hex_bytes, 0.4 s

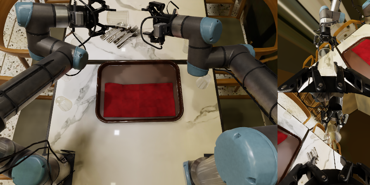R 20 653 554, -67 50 55, -7 -78 63, 88. L -101 616 538, 86 41 31, -9 71 -70, 54. Camera 978, 0 94 35, 100 0 0

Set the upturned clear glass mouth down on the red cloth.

39054E8E89E5562425000800800800800800800D5D
